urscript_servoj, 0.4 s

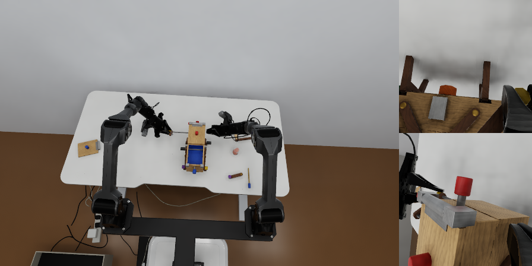R joints 7 139 -80 84 53 -67, 436 -75 117, 19 82 -54, 16 -57 -81, 0. L joints -4 145 -106 -40 64 -71, 434 140 96, -8 -61 -79, 100 -1 -9, 16. Camera -146 -27 1200, 47 0 -89, 5 -100 2
servoj([0.1223, 2.4320, -1.3931, 1.4622, 0.9252, -1.1607]) # right
rq_move(255) # right
servoj([-0.0667, 2.5342, -1.8436, -0.6988, 1.1117, -1.2441]) # left
rq_move(215) # left

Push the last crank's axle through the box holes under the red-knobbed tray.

servoj([0.1223, 2.4326, -1.3931, 1.4657, 0.9252, -1.1584]) # right
servoj([-0.0955, 2.5378, -1.8524, -0.7041, 1.1002, -1.2691]) # left
rq_move(255) # left
